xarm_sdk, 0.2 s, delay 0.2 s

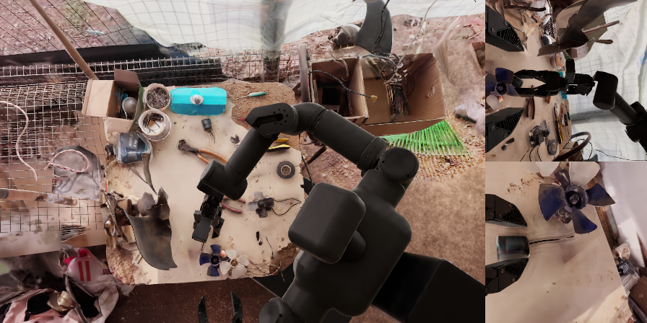R 315 205 24, -16 47 -87, 95 32 0, 49. L 159 315 198, 72 -66 -22, -70 -68 -22, 85. Camera 216 101 1418, 10 -13 -99, -80 -60 0
right.set_servo_cartesian([314.6, 204.8, 24.0, 179.9, -29.9, 108.9])
right.set_gripper_position(385)
left.set_servo_cartesian([159.2, 315.1, 197.6, -134.4, -72.0, -89.8])
left.set_gripper_position(673)

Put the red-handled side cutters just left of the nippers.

right.set_servo_cartesian([314.2, 204.3, 49.3, 180.2, -30.1, 107.9])
right.set_gripper_position(312)
left.set_servo_cartesian([159.2, 315.4, 197.5, -134.4, -72.0, -89.7])
left.set_gripper_position(676)
